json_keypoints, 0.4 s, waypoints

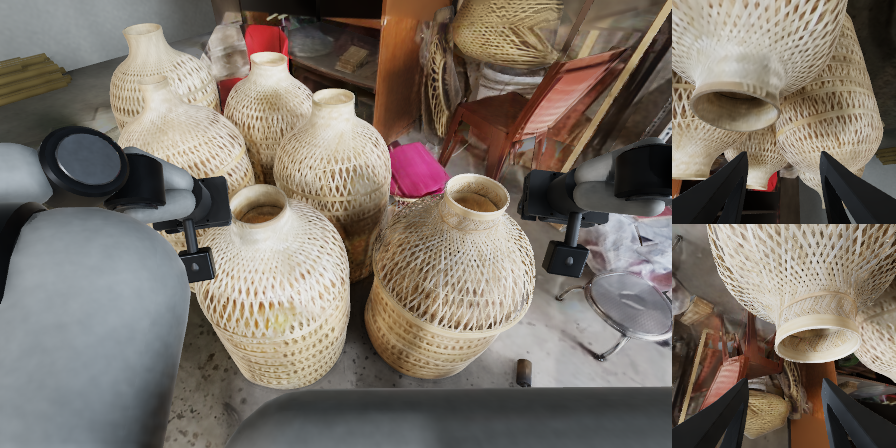R 457 -270 756, 56 -12 -82, 21 98 0, 46. L 457 271 747, 56 12 -82, -20 98 0, 46. Base. Camera 63 61 1127, 70 0 -71, -1 -100 0
{"right": {"points": [389.3, -256.2, 854.3, 450.0, -302.7, 756.1, 463.7, -238.1, 756.2]}, "left": {"points": [389.0, 256.4, 845.1, 450.0, 302.8, 747.1, 463.4, 238.4, 747.0]}, "base": [0.0, 0.0, 0.000]}

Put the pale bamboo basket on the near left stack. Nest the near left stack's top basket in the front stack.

{"right": {"points": [389.3, -256.0, 854.2, 449.8, -302.8, 756.0, 463.6, -238.0, 756.0]}, "left": {"points": [388.9, 256.5, 845.1, 450.0, 302.6, 747.0, 463.4, 238.5, 747.0]}, "base": [18.3, -7.2, 0.011]}
